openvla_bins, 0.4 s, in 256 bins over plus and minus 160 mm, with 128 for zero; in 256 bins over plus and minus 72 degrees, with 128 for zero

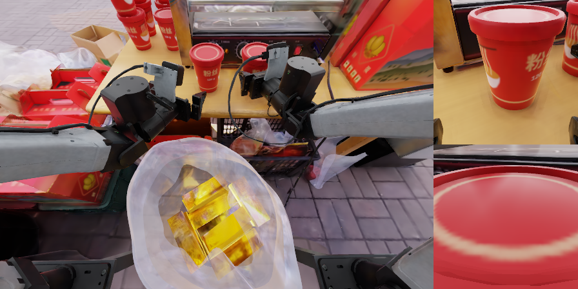R 121 -232 459, -32 -76 57, 95 -27 16, 91. L -84 -157 416, 41 -69 59, 91 37 -20, 98. Camera 344, 1 -49 -87

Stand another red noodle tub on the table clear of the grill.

128 128 128 128 128 128 202 128 128 128 128 128 128 255
